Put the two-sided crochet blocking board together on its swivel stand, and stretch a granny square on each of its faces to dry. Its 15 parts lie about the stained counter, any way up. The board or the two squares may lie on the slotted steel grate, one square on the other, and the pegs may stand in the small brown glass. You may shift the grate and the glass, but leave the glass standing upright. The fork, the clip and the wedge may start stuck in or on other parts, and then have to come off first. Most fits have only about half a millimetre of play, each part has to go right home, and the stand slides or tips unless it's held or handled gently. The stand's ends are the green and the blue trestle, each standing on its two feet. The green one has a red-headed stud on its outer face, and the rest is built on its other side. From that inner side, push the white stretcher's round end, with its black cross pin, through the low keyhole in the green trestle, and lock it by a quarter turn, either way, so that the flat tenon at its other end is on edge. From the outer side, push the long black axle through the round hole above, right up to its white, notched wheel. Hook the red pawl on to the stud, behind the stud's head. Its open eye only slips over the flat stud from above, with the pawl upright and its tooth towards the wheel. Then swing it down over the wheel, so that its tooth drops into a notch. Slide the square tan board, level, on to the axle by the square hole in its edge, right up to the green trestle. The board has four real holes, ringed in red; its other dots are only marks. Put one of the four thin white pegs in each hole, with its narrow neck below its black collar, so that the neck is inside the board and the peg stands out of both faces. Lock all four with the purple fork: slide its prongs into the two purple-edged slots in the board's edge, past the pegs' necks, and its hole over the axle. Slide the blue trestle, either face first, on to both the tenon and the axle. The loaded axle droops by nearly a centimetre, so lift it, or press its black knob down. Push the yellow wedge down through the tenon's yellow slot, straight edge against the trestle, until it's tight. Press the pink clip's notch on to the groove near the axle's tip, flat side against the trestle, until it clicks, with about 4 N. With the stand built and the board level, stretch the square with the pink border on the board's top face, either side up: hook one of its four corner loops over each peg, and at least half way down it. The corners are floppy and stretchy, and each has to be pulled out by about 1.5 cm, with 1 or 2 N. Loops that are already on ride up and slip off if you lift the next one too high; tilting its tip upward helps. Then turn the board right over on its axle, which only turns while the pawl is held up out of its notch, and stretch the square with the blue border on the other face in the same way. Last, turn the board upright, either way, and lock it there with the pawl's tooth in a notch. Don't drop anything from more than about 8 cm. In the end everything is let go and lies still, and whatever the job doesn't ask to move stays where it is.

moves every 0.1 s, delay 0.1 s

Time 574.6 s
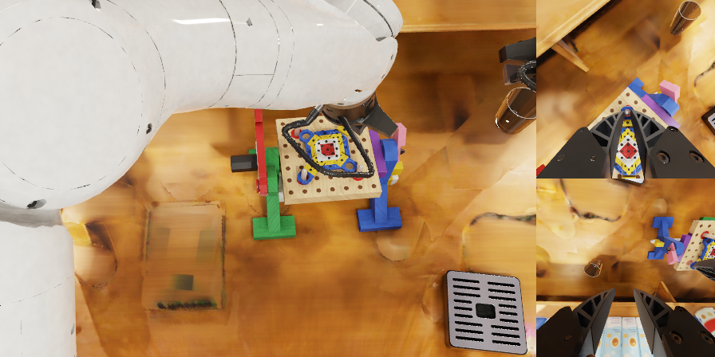C565 R579629346496596529400498492030e587530256 L527658345518596523577501436019e466552286

L500508500494500504490
L500507500495500504490
L500504500498500502490
L500502500
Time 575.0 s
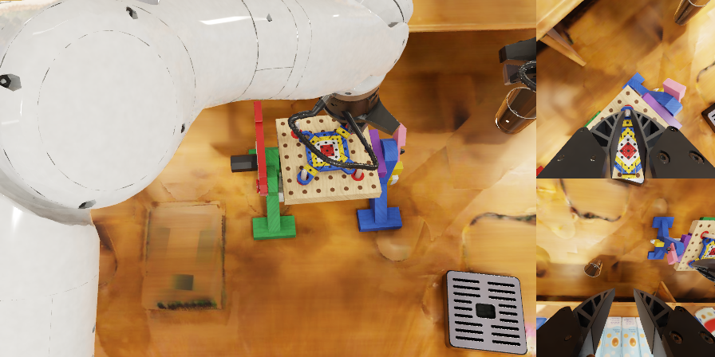C565 R579629346496596529400498492030e587530256 L527660345514598517577500436019e469555287

L500502499
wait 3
L500501499500500500514
L500501499500500500513
L500501500499500500511
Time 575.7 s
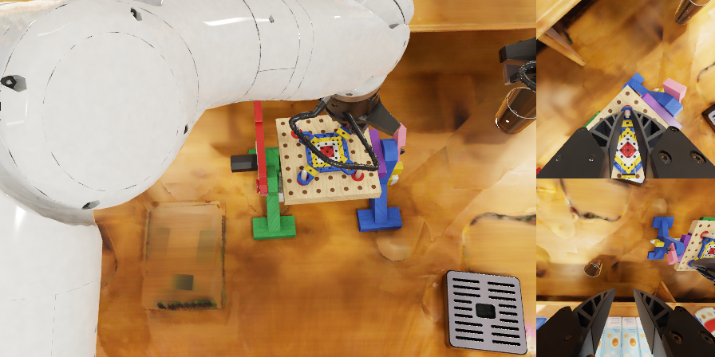C565 R579629346496596529400498492030e587530256 L528660345514598517577500436025e469555287

hold
hold
hold
hold
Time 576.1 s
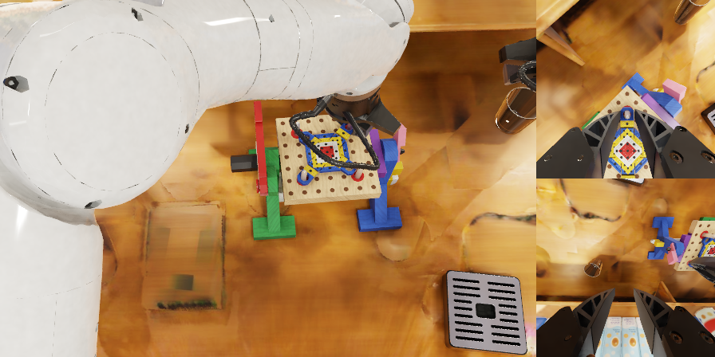C565 R579629346496596529400498492030e587530256 L528660345514598516577499436031e469555287

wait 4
L499487500
L499475500
L501470501
L502473501
L501485500
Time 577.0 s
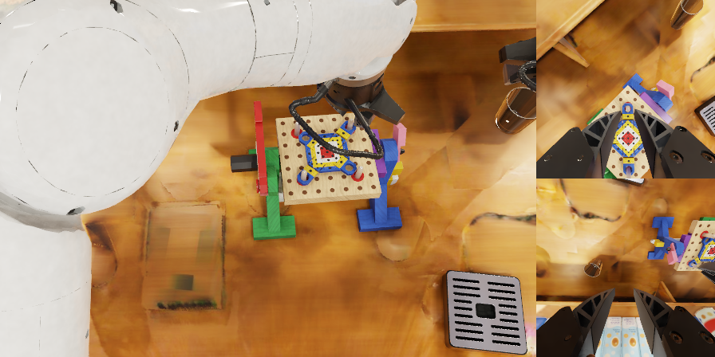C565 R579629346496596529400498492030e587530256 L527653345513598516577500436031e468552286

L501493501
hold
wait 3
L501499501e500499500
L503499503502502499500e500500500
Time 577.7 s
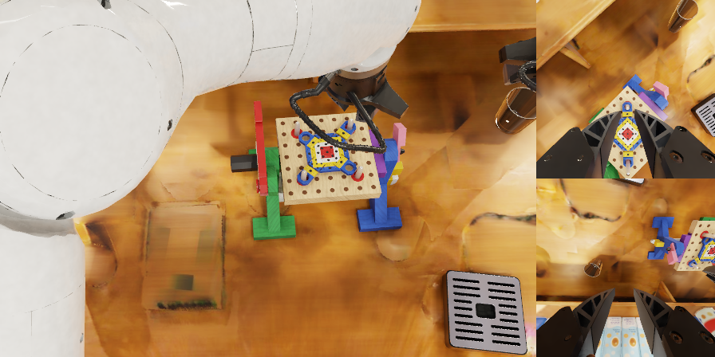C565 R579629346496596529400498492030e587530256 L527650345514598516577500436031e468550284

L505498506503504499500e499500500
L507498506503505498500e498501501
L510497509505506497500e497502502
L511496510505509496500e497502502
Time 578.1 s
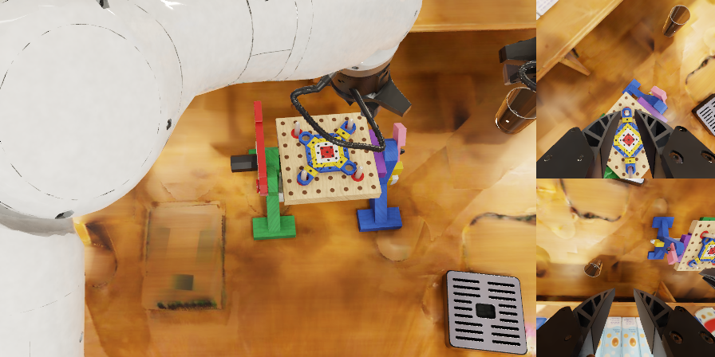C565 R579629346496596529400498492030e587530256 L530649348517597519573501431031e468550285

L513496508505511496500e497502502
L514495510506512496500e496503503
L516494508506514495500e495503503
L515494506506516496500e495503503
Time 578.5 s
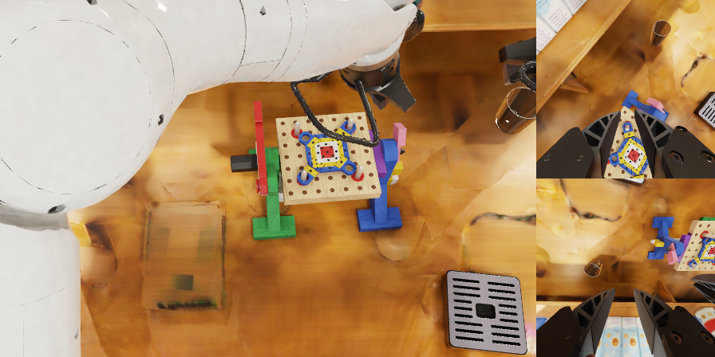C565 R579629346496596529400498492030e587530256 L536647351527594523560503420031e466551286

L514495503506517497500e495504503
L514495500505519497500e495504503
L511497496505520498500e494504503
L507498494505521500500e494504503
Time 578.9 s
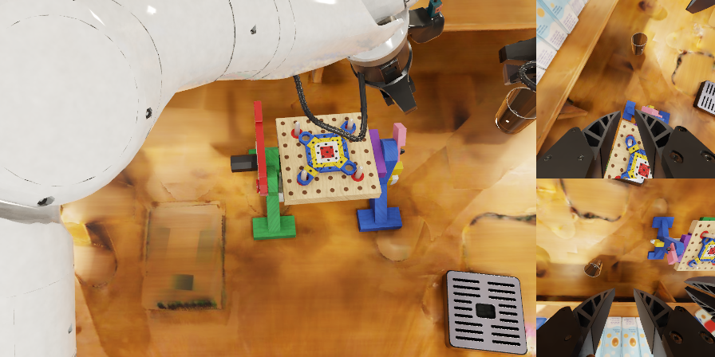C565 R579629346496596529400498492030e587530256 L542644352537590523536509407031e464552287

L504501490503522502500e495505503
L499503488502523503500e495505504
L494504488502522505500e494505503
L488506488502522507500e494505503
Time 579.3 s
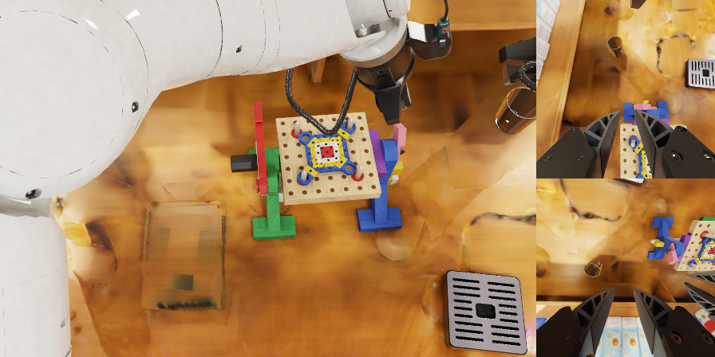C565 R579629346496596529400498492030e587530256 L542645347540591514503514401031e462554288

L485507488502522508500e495505503
L479508490501520509500e494505503
L475508492501519510500e495505503
L472507494501518511500e495504503
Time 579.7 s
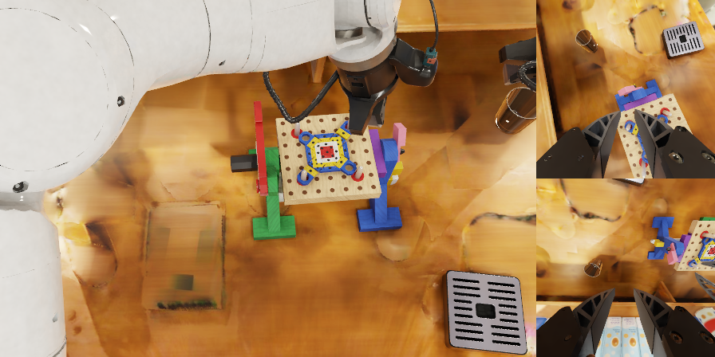C565 R579629346496596529400498492030e587530256 L535648342530595505470514406031e460556289

L470506496500516512500e496504502
L470506498500514512500e497504502
L471505500501512511500e496504502
L473503501501510510500e496503502
